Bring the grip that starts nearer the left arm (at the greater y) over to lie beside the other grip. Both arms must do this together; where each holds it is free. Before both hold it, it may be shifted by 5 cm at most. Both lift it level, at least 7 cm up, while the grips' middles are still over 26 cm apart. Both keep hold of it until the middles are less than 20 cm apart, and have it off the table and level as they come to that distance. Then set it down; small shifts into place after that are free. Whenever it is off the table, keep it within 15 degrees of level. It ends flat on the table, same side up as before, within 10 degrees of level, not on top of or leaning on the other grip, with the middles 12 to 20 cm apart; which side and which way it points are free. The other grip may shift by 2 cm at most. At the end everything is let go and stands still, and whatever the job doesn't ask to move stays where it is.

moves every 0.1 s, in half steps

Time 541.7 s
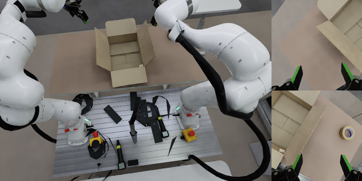C564 R532654437494592540575477563088e598616311 L414652439500595530585516450088e389611303

R489502491496496500468 L509502479496508500490
R478504481492492499468 L517504460492518501490
R465508472490488499470 L526504439488524501493
R463508469490486497481 L526506435488526501500
R473508475492490499491 L518508450492518499500
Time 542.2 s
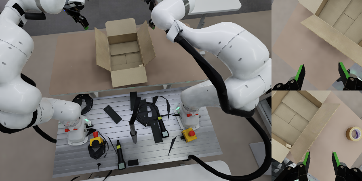C564 R525656431493594533568481571055e598615312 L419653427503598522575512435078e388612298

R471508474492490499500 L516510452492518499500
R465512470490488499500 L521514442490524501500
R461514469492488497500 L523512440492522501500
R463512469494488497500 L521512442494520503500
R462516465492486499500 L520518438492522503500
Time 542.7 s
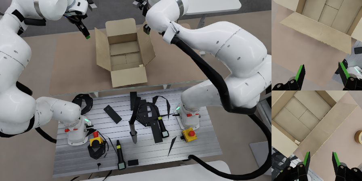C564 R516660423491596526559484579056e598615315 L424657412505599513560507420078e385614291

R458518463492486499500 L522518436492522503500
R458518467494486499500 L520518438494522501500
R456518464494486499500 L520518436494522503500
R454520460494484499500 L520522434494522503500
R476512479496490498500 L513512461496512502500
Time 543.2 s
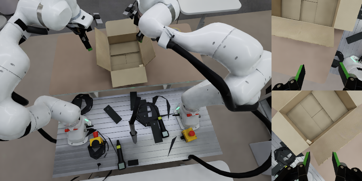C564 R505665414490598519548488587056e597614317 L430661396504600506543504410078e381616284

R477514477496492500500 L511514461496512502500
R467518470496488500500 L514518449496518503500
R451524456494484499500 L523526430496520503500
R471514476498490500500 L511512459498512502500
R474514479498490500500 L509514463498512502500
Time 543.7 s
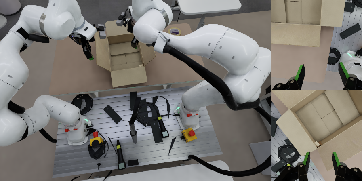C564 R498669406489598515538491592056e596613319 L433666384502600502530501404078e377619278

R467518470496486500500 L514522453496518503500
R453528454494484499500 L520528432496520503500
R472516479498492500500 L511514459498512502500
R476516479498490500500 L509514463498512502500
R466520466498484500500 L514522451498516502500
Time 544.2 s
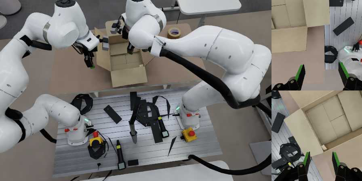C564 R489674398489599510526493596056e595613321 L437671372498600498515498401078e373622274

R451530452496482500500 L518530432498520504500
R473518477498492500500 L509516459500512502500
R478516481498492502500 L508518465498510502500
R468520468498484502500 L514524453498516502500
R454532450498482500500 L518532434498520504500
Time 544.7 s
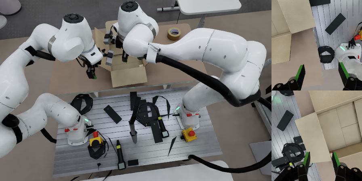C564 R480681388488599506513495599056e593612324 L440677358495600497500497400078e368626270

R473520475498490500500 L509516459500510500500
R478516479498490502500 L508516465498510500500
R470520466498484502500 L512524453498516502500
R456534448498482502500 L516534433500520504500
R473522473500490500500 L509518461502510502500
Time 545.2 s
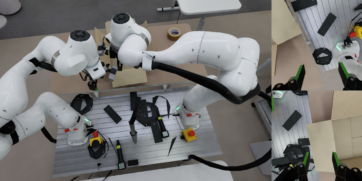C564 R472687378487599503500497600056e590612327 L443683345493600497486496401078e361630267

R478518479498490502500 L508518465500510500500
R470522466498484502500 L514526453498516502500
R458534449498480502500 L516536433500520502500
R475520473500490500500 L509520461500510500500
R480516479498490502500 L508518467500510500500
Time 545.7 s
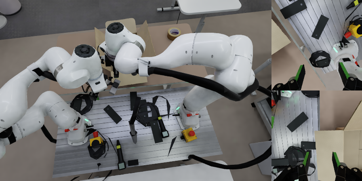C564 R465693370486599500487498599056e586612330 L446689334491600497474495404078e356634266

R474522467498482502500 L511526455500516502500
R462536447496480502500 L516536435500518502500
R477522471500490502500 L509520461500510500500
R481518477500488502500 L508520467500510500500
R476524465498482502500 L513526455500516500500
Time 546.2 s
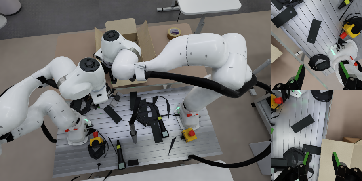C564 R459699361485599496472500596056e583612332 L449695322489599498461494408078e351635267

R464538445496478502500 L518538436500518500500
R477522473498488502500 L509522463500510500500
R483518476500488502500 L506520466500510500500
R478524463500482504500 L511528455500516500500
R471538444496478503500 L516540435502520500500
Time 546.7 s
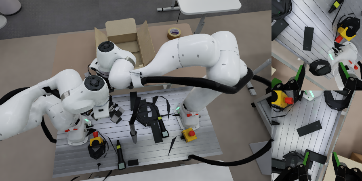C564 R452707349484598491456501590056e577612336 L452703309488599500448494415078e347636269

R481524472498488502500 L511524463502510500500
R485518476498488502500 L510520467500508500500
R481524459498480504500 L511528455498516500500
R475540443496476503500 L514540437500520500500
R476540449495476505500 L513540439500518498500
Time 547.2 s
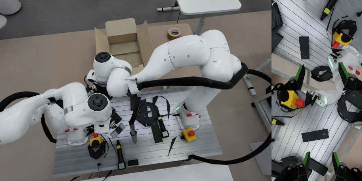C564 R447715338484598486441502581056e571614339 L454710296488599502436494423078e345636273

R480536451496476503500 L515538443500518498500
R484532450496478503500 L512534447500518500500
R484534450494478503500 L511536445500518500500
R486536452493476505500 L513536443498518498500
R489532454494478503500 L512534449500516498500
